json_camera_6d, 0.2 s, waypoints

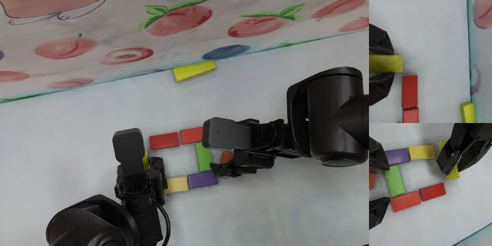R 61 58 966, -45 13 89, 9 -98 19, 47. L -89 83 984, -9 -27 96, 98 -18 4, 30. Camera 1011, 0 -19 -98
{"right": {"position": [0.061, 0.058, 0.966], "rotation": [-0.890, -0.162, -0.425, 0.088, -0.978, 0.189], "gripper": 0.047}, "left": {"position": [-0.089, 0.083, 0.984], "rotation": [-0.159, -0.948, -0.276, 0.984, -0.177, 0.038], "gripper": 0.030}}

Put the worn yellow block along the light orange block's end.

{"right": {"position": [0.061, 0.058, 0.966], "rotation": [-0.891, -0.163, -0.425, 0.088, -0.978, 0.189], "gripper": 0.048}, "left": {"position": [-0.086, 0.084, 0.991], "rotation": [-0.160, -0.948, -0.277, 0.984, -0.176, 0.035], "gripper": 0.000}}
